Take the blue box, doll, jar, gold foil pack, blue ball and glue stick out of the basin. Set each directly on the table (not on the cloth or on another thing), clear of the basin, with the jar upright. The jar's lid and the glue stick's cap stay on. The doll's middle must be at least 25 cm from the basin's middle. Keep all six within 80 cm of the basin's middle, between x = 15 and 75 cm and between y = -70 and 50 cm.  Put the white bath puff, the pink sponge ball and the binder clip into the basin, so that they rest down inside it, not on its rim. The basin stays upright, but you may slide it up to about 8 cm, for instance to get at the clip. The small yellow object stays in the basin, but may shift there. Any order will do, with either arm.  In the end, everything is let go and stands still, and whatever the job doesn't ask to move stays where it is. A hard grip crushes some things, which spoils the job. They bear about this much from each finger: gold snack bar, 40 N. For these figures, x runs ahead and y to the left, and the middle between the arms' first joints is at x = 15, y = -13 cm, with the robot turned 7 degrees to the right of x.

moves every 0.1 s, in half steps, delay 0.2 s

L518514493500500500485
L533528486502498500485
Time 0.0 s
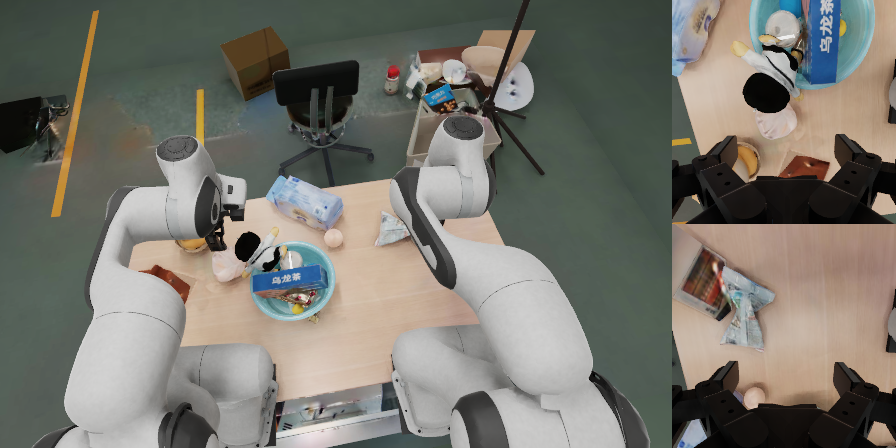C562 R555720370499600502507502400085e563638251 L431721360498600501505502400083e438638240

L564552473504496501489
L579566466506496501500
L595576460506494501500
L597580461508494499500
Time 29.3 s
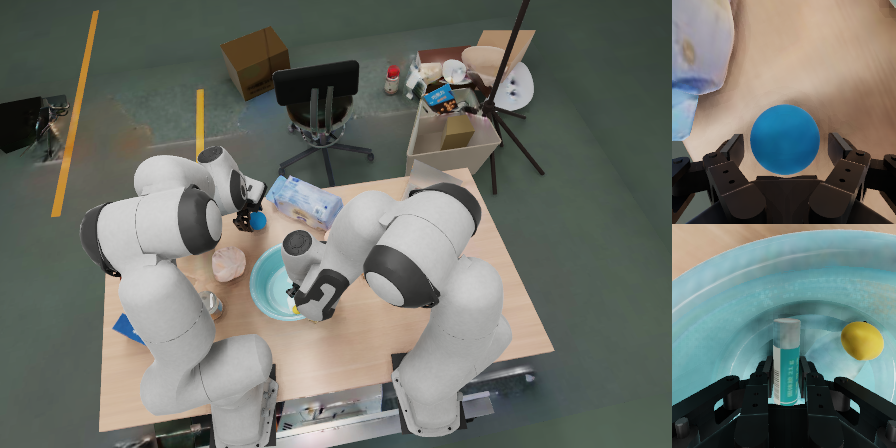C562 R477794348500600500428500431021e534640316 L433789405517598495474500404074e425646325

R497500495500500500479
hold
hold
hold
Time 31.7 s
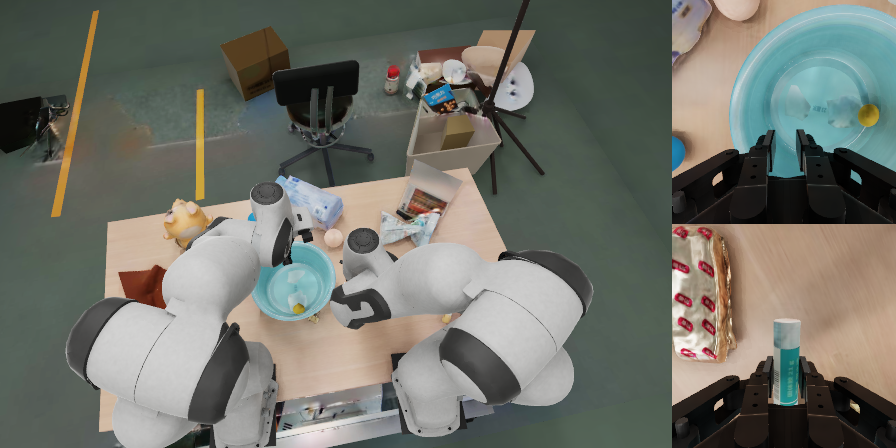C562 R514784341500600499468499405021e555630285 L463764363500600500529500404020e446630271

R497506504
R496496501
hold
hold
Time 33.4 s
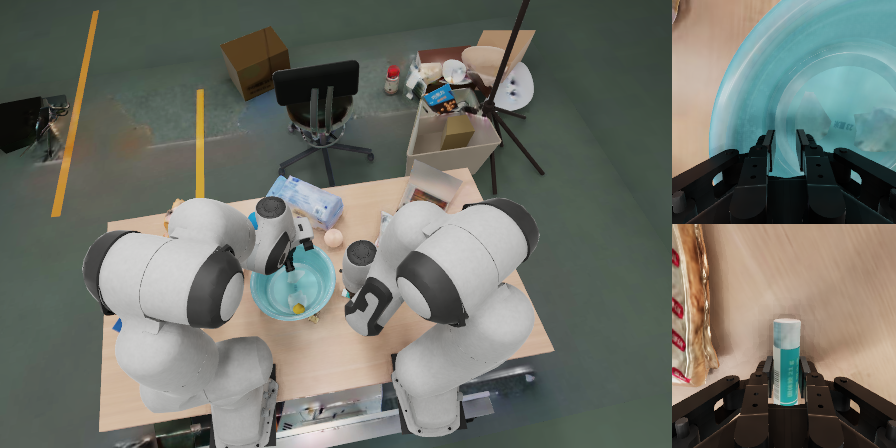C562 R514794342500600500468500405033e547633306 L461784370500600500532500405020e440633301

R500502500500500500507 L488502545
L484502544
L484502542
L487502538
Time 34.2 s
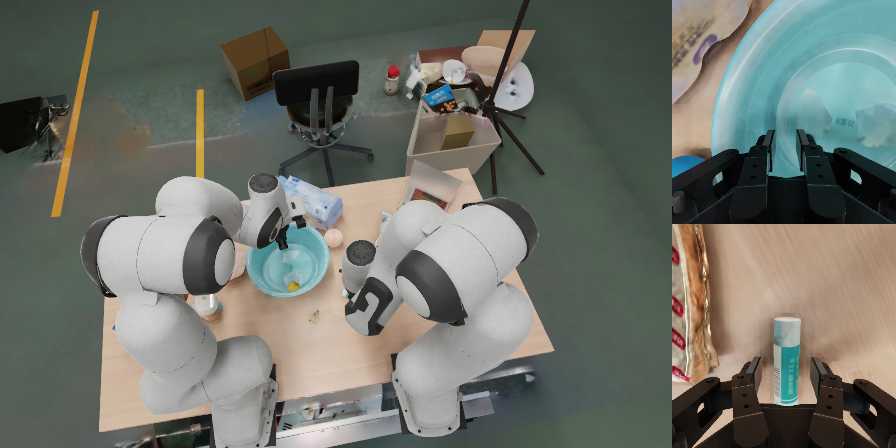C562 R514794342500600500468500405044e547633307 L456784383500600500532500405020e435636309

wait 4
R498476500500498500500 L500480500
R496452499500496500500 L500458500
R478414488502474498500e548474346 L483426491503490492500
R461394479504456499500 L467410482508480487500
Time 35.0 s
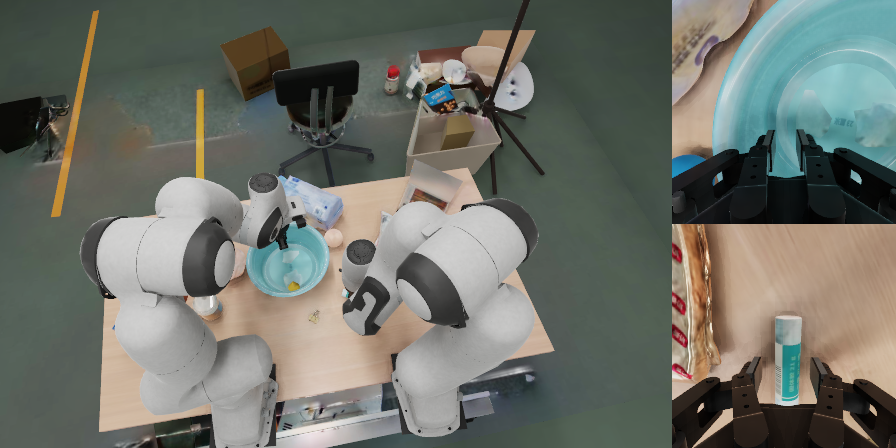C562 R512788342500600501473501404044e551632295 L456778383500600501534501406020e438634300

R447412470507440497500 L431424467515464472540
R445434468507430495500 L416442458519450463540
R442462463507426493500 L402468458519444453540
R444470461507426493500 L400476457519444451540
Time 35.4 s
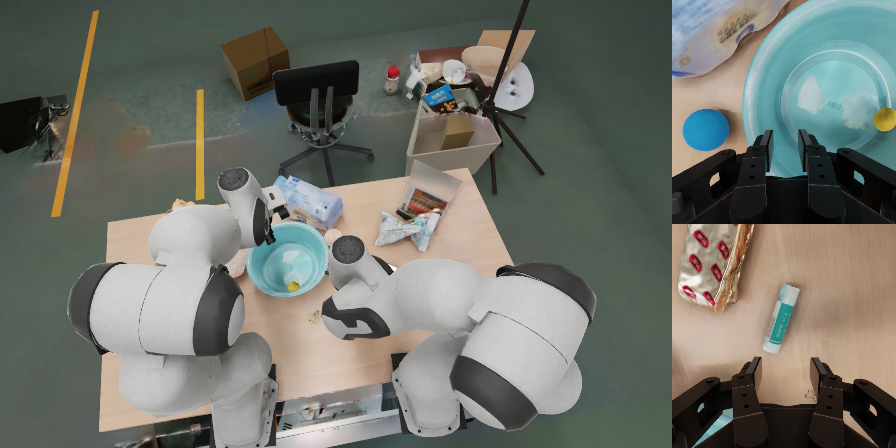C562 R502773337500600506513506401044e560630276 L445765378514598511556502417033e442630284

R446486460508426491500 L410488461514450448540
R448492460508426491500 L411494465512452447533
R448500462508430489500 L412498468507458448524
R450504464508432489500 L416502470505462450514
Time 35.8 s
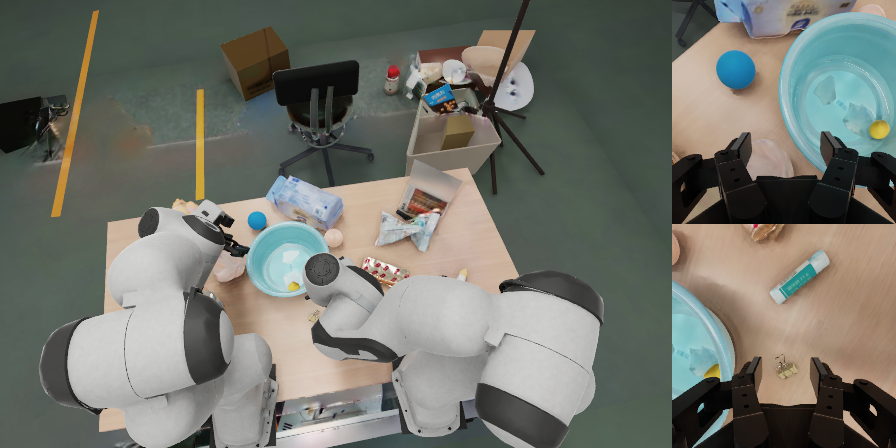C562 R490769328501599512565509424044e562630273 L424762369539586532583483446071e438630274

R460508472508446491500 L440504481501474462505
R473506479505462493500 L453502489501482472500
R491504494503482496500 L484498499500492488500
L496498501
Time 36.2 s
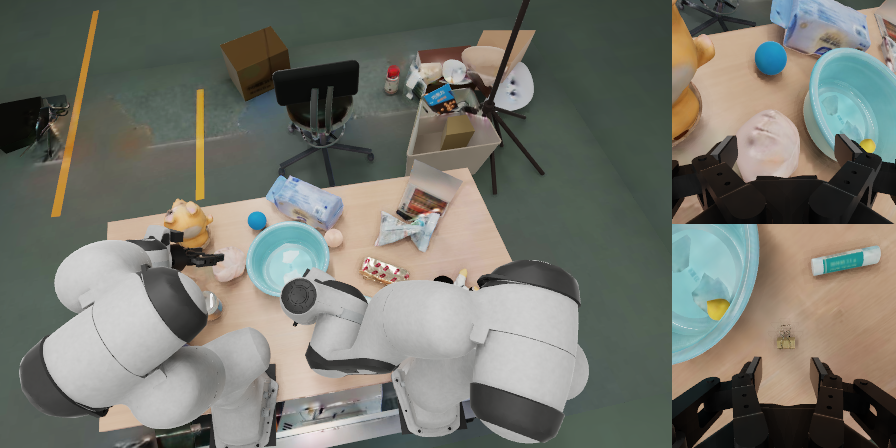C562 R482770322501599517590507457044e559630276 L410762364553573543584459465085e432629277

L503500505
hold
hold
hold
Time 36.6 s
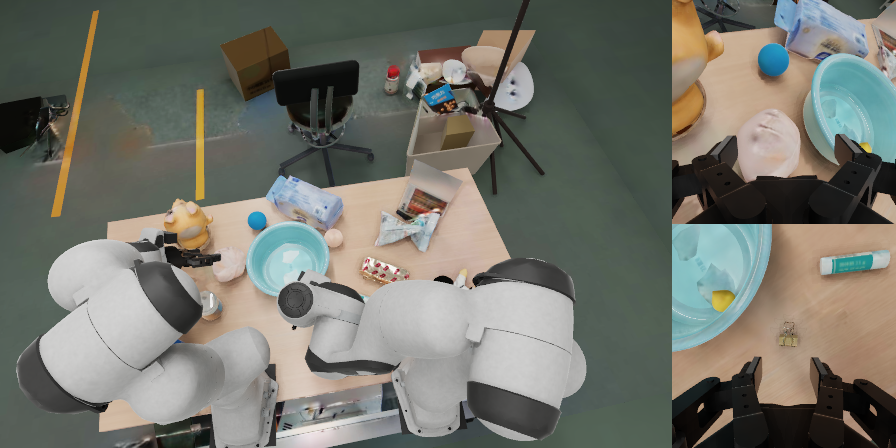C562 R481770322501598517591507458044e558630276 L409762364554572544584458465085e430630279

hold
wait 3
R502516502500496500500
R501534504500492500500
R502562509498490500500
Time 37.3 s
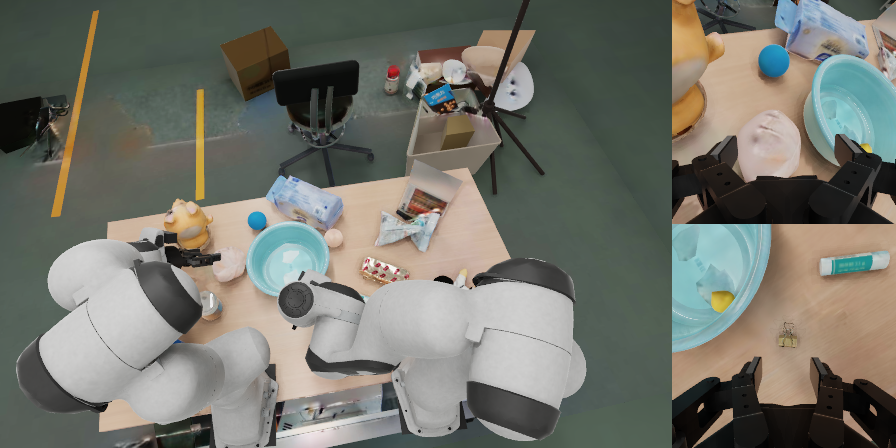C562 R481770322501598518591507459044e555630279 L409762364554572544584458465085e430630279

R502576513498490500500
R499580514500494500500
R495578515
R493564515e453534626
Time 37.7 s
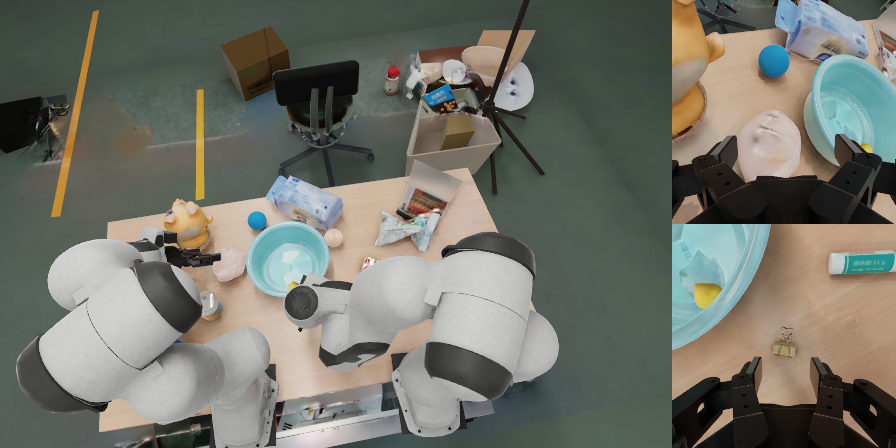C562 R483784324500599516594506465044e545632292 L409762364554572544584458465085e430630279

R496562513e456536608
R500540512500500500460e474526566
R496510509502500500460
R500500500500500500460
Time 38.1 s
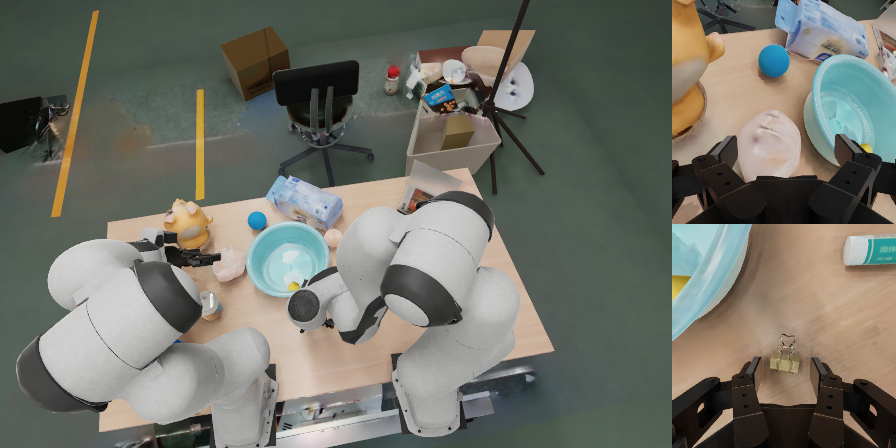C562 R483795325500599516594506466042e537636309 L409762364554572544584458465085e430630279

R500500500500500500467
R506502499498500500471
R504502501500500500471
R504502501500502498471
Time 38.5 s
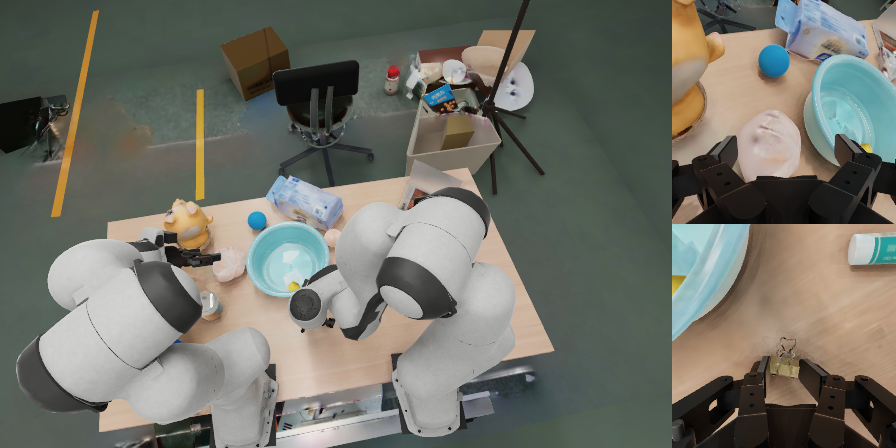C562 R482794325499599516594507466029e537637311 L409762364554572544584458465085e430630279

hold
R502498500
R504496501
R502496500
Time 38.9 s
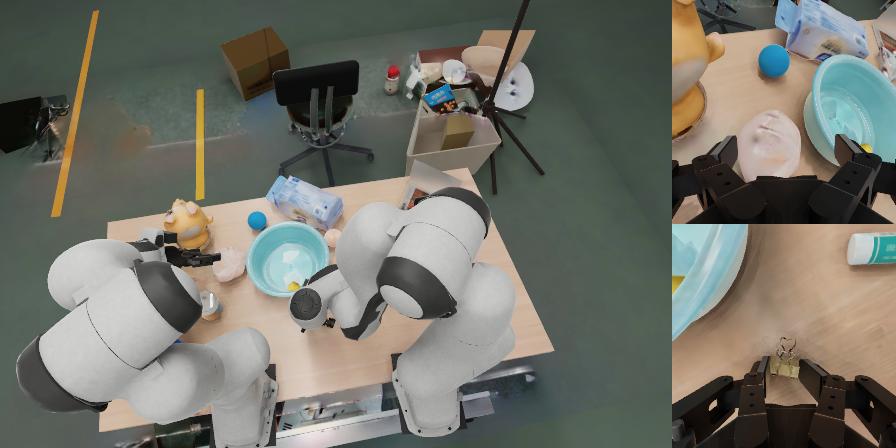C562 R482794325499599516594506466029e537637311 L409762364554572544584458465085e430630279

R502496502
R499496504
R499498504
hold
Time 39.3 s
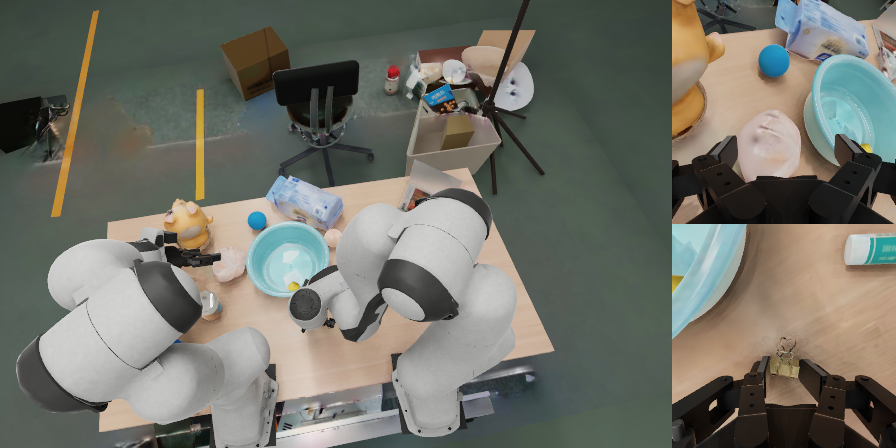C562 R483794325500599516594506466029e537636310 L409762364554572544584458465085e430630279

hold
hold
R501476496
R499454492
R501414484
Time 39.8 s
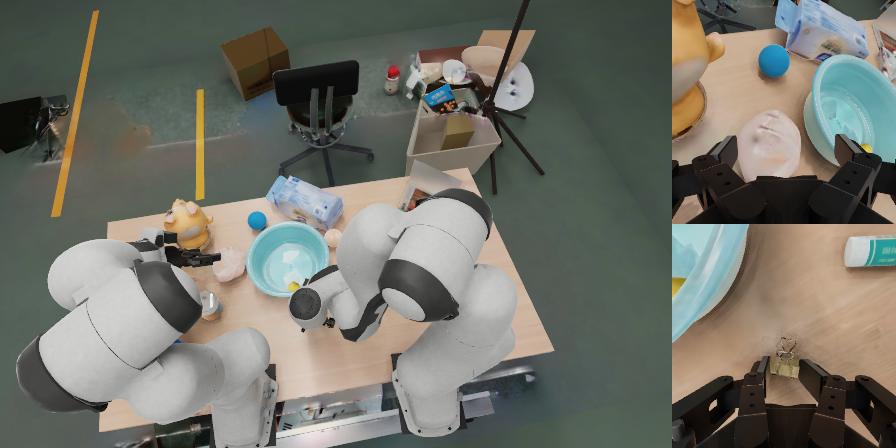C562 R482793325500599516594506465029e539635306 L409762364554572544584458465085e430630279

R504392478
R499366486496498501490e633484319
R494334491493498503490e665498331
R477364534485498505476e607498416
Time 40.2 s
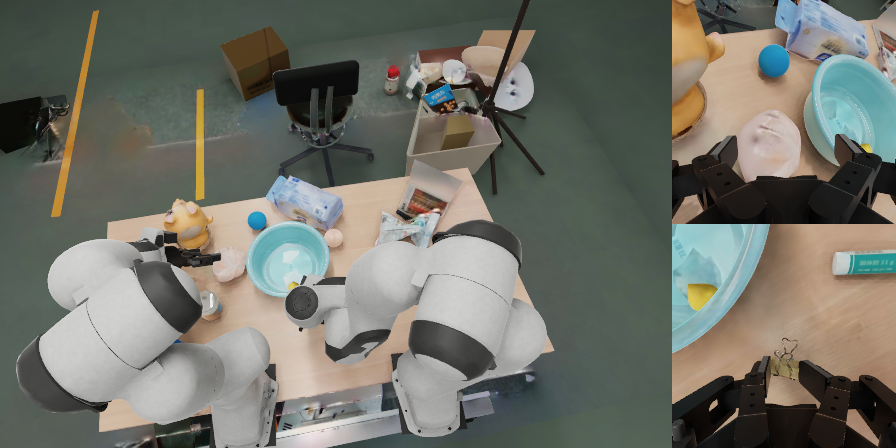C562 R483776326502598519594505465019e551631285 L409762364554572544584458465085e430630279

R464416575477498506485e526498515
R461496625476500500494
R500500500500500500500
R500500500500500500500
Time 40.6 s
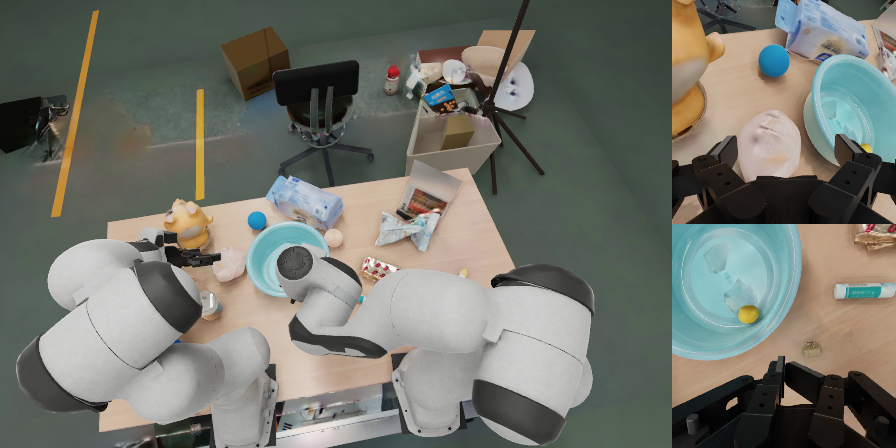C562 R478762340500600507593503464004e561630276 L409762364554572544584458465085e430630279

R513484486
R505516552492504499496
R492512523
R493494484
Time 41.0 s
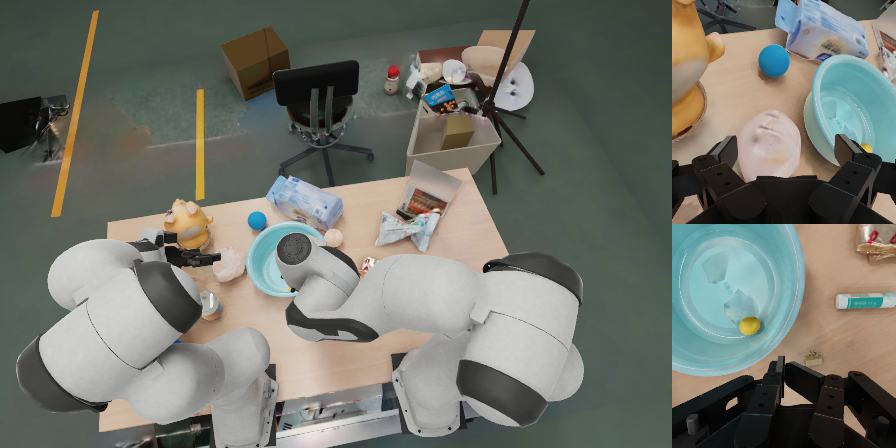C562 R479763342500600506593502463004e558630280 L409762364554572544584458465085e430630279

R501494494
R503502507
hold
R496500497
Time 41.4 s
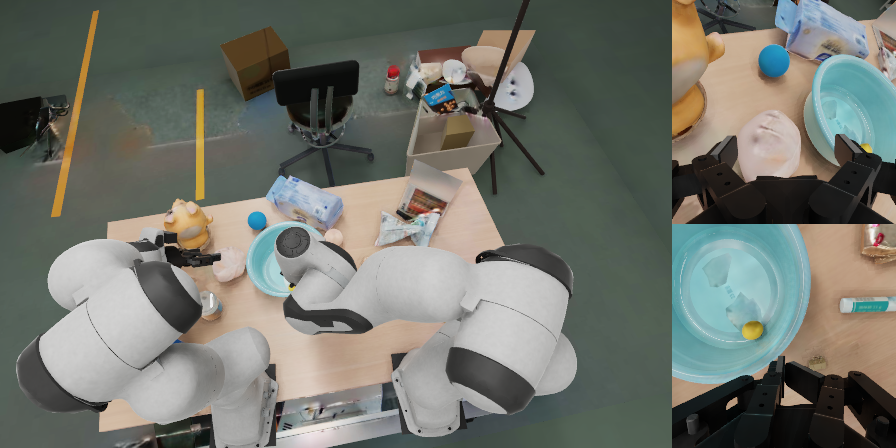C562 R479762340500600506593502464004e556630282 L409762364554572544584458465085e430630279

hold
hold
hold
R508508487500492498540
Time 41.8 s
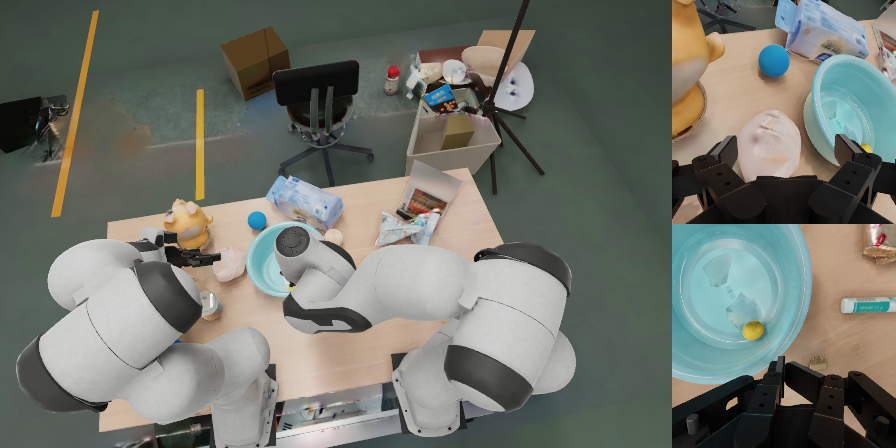C562 R478762340500600507593503464004e555630283 L409762364554572544584458465085e430630279

R515516474498486498540
R526530456496478499538
R532534447496474499530
R531530453496478499521
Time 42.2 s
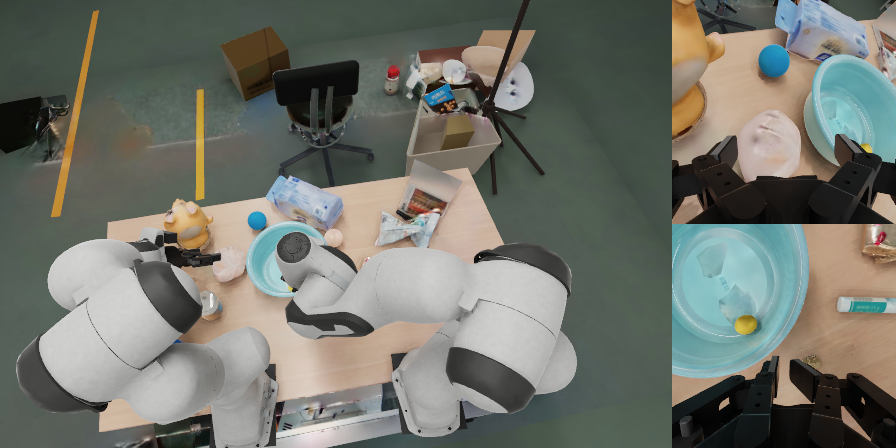C562 R481766335501600506597501474023e556630282 L409762364554572544584458465085e430630279

R521522465498484500513
R507508485498492502500
R503502496
hold
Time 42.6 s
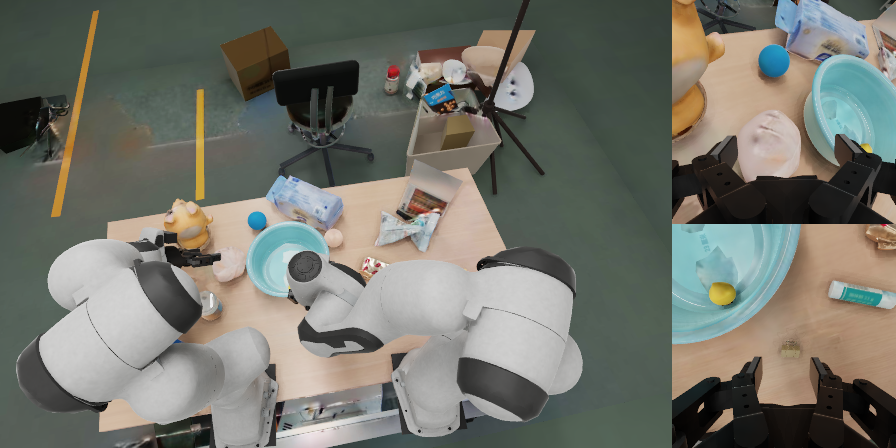C562 R486771327501600504599500486044e558630280 L409762364554572544584458465085e430630279

hold
hold
hold
R501516496
R503532494
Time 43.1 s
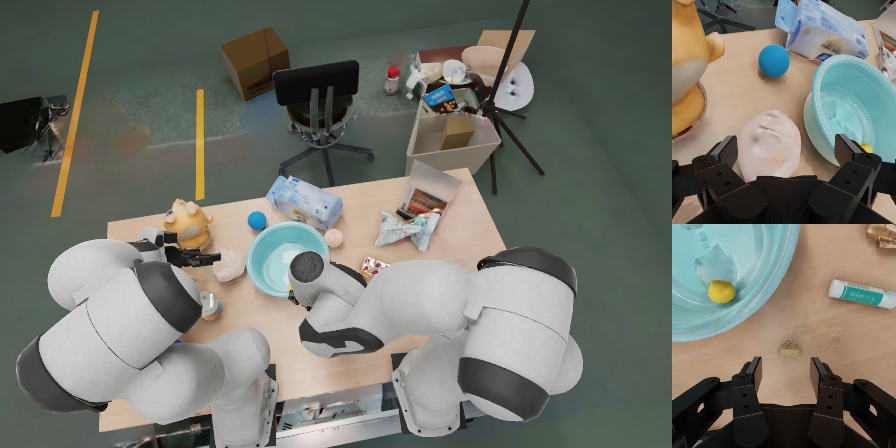C562 R486771328500600504599500486044e557630281 L409762364554572544584458465085e430630279

R501548492500502498500
R503552494
R501550496502502500500
R501550496502504502500
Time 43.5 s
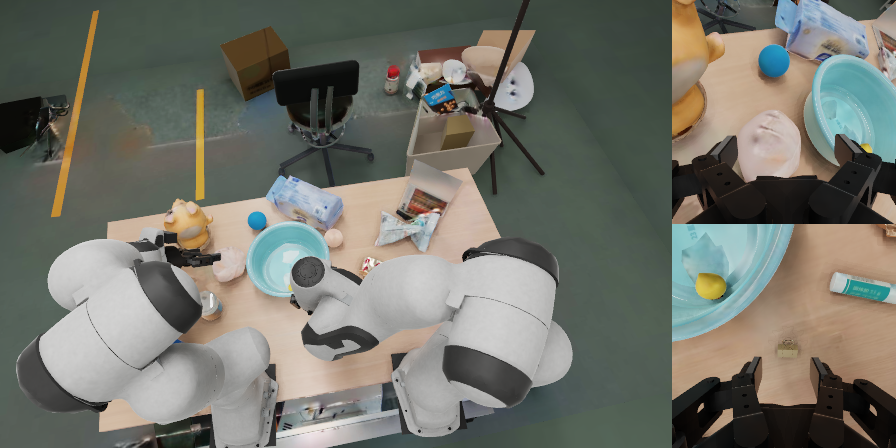C562 R486778326502600504599499485044e551630287 L409762364554572544584458465085e430630279

R503550496
R500550498
R498546502
R497544504
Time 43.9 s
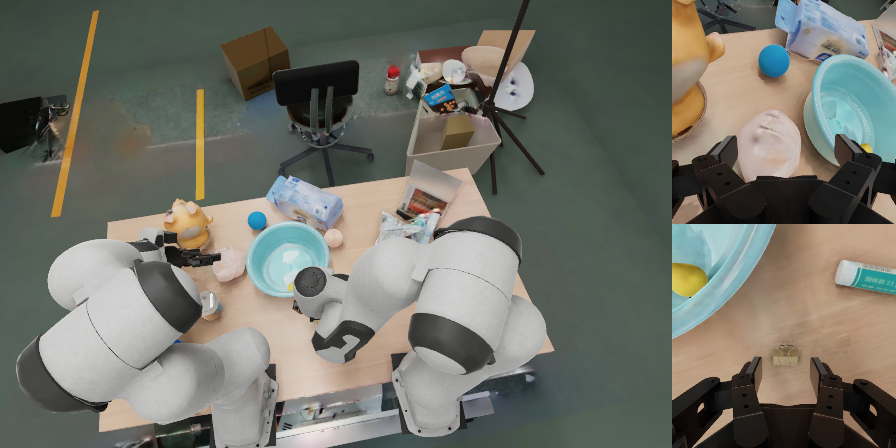C562 R487788325501600504599500484044e542632297 L409762364554572544584458465085e430630279

R497524504500500500460
R498508500500500500460
R496496499502500500460
R500498498500500500467
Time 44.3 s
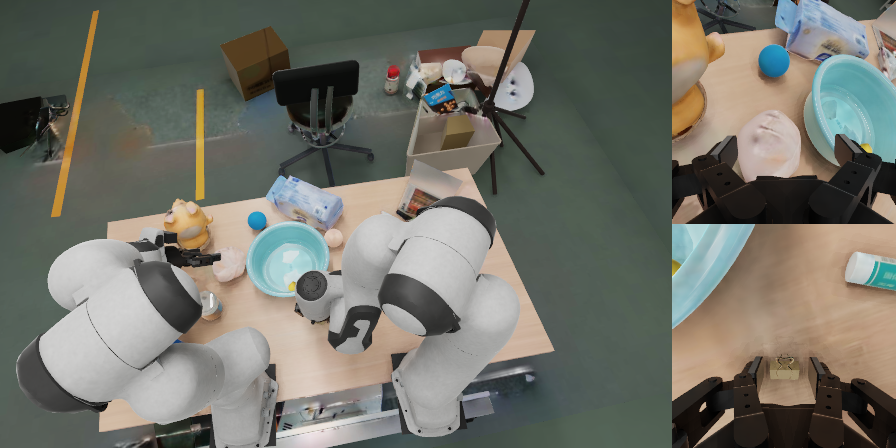C562 R487794325501600504599500483032e537635305 L409762364554572544584458465085e430630279

R502500498500500500475
R502500500500500500475
R500500498500500500475
hold
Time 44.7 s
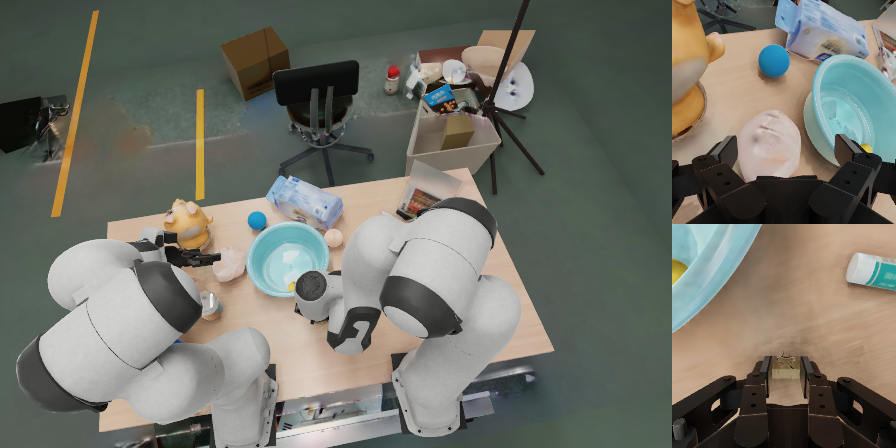C562 R487794325501600504599500483025e537635305 L409762364554572544584458465085e430630279

hold
R500478498
R498454498
R501412496
